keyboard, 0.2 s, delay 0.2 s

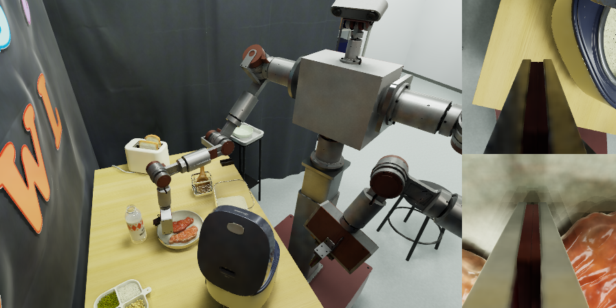R -284 987 829, -7 100 -1, -27 -1 96, 0. L 222 656 451, -34 94 2, -60 -24 77, 0. Base. Camera 1010, 0 56 83, 100 0 0

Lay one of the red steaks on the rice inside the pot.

R> r8 w3
